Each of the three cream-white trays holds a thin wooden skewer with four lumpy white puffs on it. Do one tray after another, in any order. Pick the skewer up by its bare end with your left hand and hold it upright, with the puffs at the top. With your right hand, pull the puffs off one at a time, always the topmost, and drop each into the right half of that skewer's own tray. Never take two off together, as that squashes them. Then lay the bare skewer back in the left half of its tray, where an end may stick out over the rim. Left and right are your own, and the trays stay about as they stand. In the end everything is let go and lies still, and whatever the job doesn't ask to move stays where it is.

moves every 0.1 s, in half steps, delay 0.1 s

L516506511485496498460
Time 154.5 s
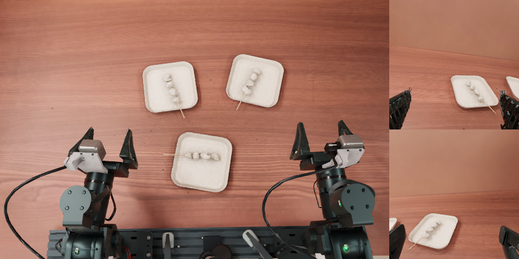C572 R566672313494501600600507506091 L448673309508509599599487493092

L533512522470494497460
L536506532462486495460
L525484536466476495476
L520480540468472494487
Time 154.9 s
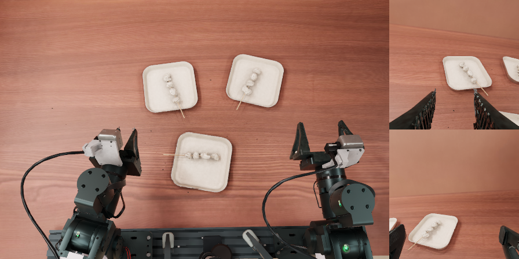C572 R566672313494501600600507506091 L457679312512531594599487492036

L520482540467470492500
L524484539467472492500
L532482541468474489500
L538480542471476487500
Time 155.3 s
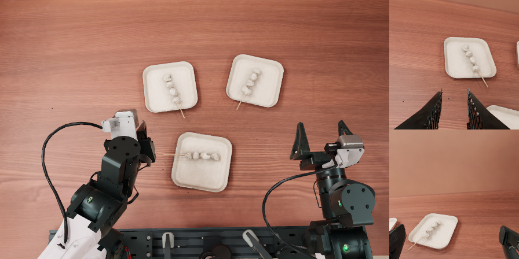C572 R566672313494501600600507506091 L463682318503556583599489504028

L543484544470478486500
L546484544470478486500
L551486544467480485500
L556488545467482485500
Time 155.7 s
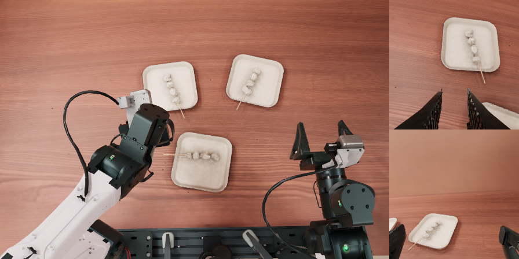C572 R566672313494501600600507506091 L469684324495575566598492516028

L561490545466484483500
L564496543466484483500
L565500540465484482500
L560510536463484483500
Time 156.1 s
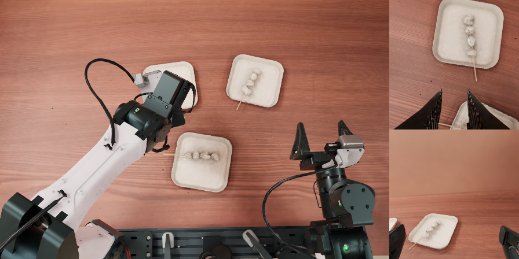C572 R566672313494501600600507506091 L476686331491590542596497527028

L556518534463484483500
L546526525466486483500
L537530522469486484500
L522524517475488487500
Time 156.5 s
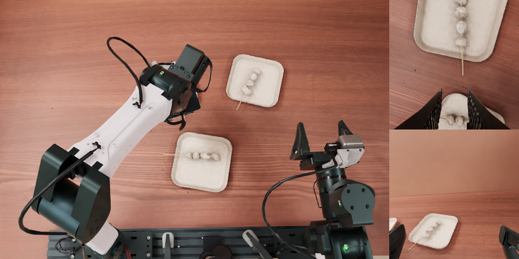C572 R566672313494501600600507506091 L483691334492597523595500532028

L517520516481488488500
L513518513485490491500
L510518513485490491500
L507510512490492492500
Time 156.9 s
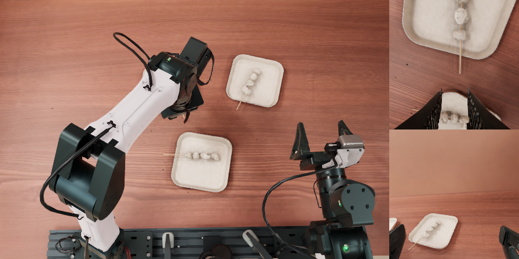C572 R566672313494501600600507506091 L485696335494599510594502535028

L507510512491492494500
L507508512491494494500
L506510513491492494500
L505512511491492494500
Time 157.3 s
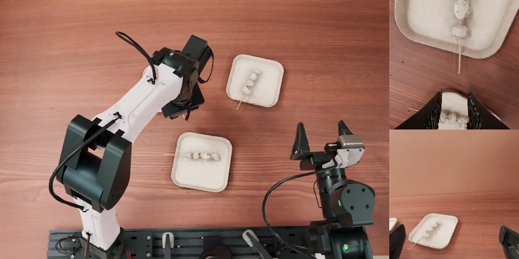C572 R566672313494501600600507506091 L485699335495600504593504536028

L505512511491492494500
L506512513490492495500
L505508511492494495500
L505502511497494495500
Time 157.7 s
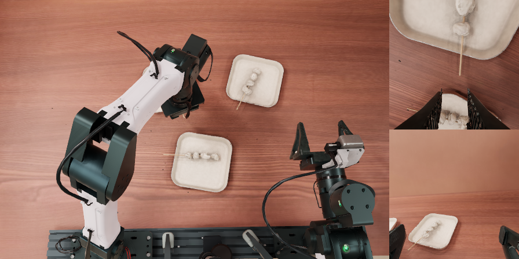C572 R566672313494501600600507506091 L485702335495600498593505538028

L505496511500494496500
L503496512502494496500
L503496512502494496500
L502496511501494497500
